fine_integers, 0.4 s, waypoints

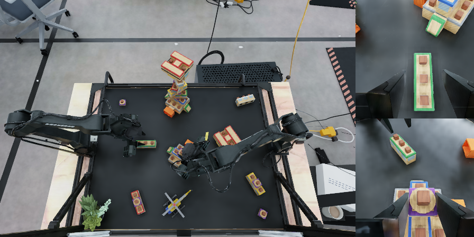R -51 -2 105, 43 63 -64, 83 -56 0, 31. L 20 182 83, 0 -64 -77, -100 -2 1, 45. Camera -295 17 1010, 41 0 -91, 0 -100 0
-5092,-166,10548,-22382,-11919,-10475,3060,2001,18172,8316,18351,-17991,6509,4460

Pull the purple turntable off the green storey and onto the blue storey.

-5295,-495,10466,-22472,-11843,-10534,20,2000,18179,8305,18355,-17991,6515,4548
